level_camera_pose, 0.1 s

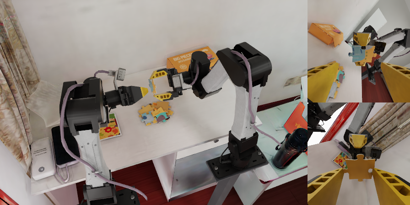R 6 679 645, -94 -1 -34, -22 -74 63, 59. L -42 686 632, 94 0 34, 24 -72 -66, 94. Camera 852, 0 77 64, 100 0 0
R501670411406499466478426563059 L489672408594500534524428434094

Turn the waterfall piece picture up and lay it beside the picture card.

R502673410406500467476431568053 L490672408594500534524428435094
